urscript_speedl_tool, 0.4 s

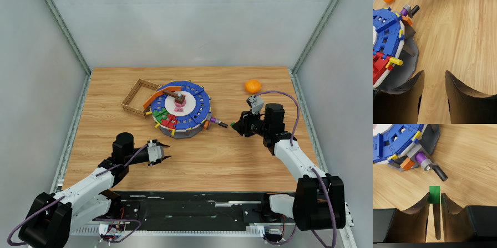R 196 818 466, -56 50 66, 83 30 47, 17. L -89 831 357, 92 27 29, 20 32 -93, 35. Camera 941, -2 86 50, 100 2 0

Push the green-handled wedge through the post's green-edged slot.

speedl(in_tool([-0.054, -0.084, 0.009, 0.40, -0.19, 0.12]), a=5) # right
rq_move(255) # right
speedl(in_tool([-0.018, 0.054, 0.084, -0.27, 0.18, 0.31]), a=5) # left
rq_move(155) # left
